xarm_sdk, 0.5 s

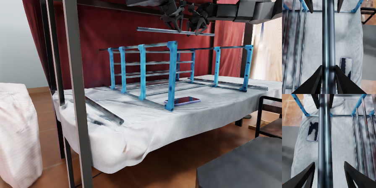R 490 -29 321, -5 58 -81, 100 8 0, 53. L 471 98 329, 5 -54 -84, -100 -9 -1, 23. Camera -186 717 210, 83 -51 -22, -52 -85 -1
right.set_servo_cartesian([489.9, -28.8, 321.2, -179.7, -35.6, 94.1])
right.set_gripper_position(451)
left.set_servo_cartesian([471.5, 98.0, 329.3, -179.5, -32.7, -85.3])
left.set_gripper_position(196)

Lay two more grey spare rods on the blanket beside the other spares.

right.set_servo_cartesian([487.9, -30.9, 317.1, -179.8, -35.3, 94.5])
right.set_gripper_position(435)
left.set_servo_cartesian([473.5, 99.2, 325.7, -180.3, -32.1, -84.4])
left.set_gripper_position(0)
